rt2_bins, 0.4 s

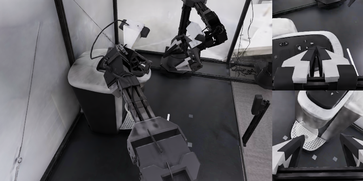R 29 -54 324, 82 30 -50, 48 -82 31, 60. L 154 32 355, -10 -80 -60, -97 21 -12, 0. Camera 11 654 800, 16 -72 -67, -98 -22 0

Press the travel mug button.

0 128 128 128 128 128 128 0 128 115 121 129 128 130 255
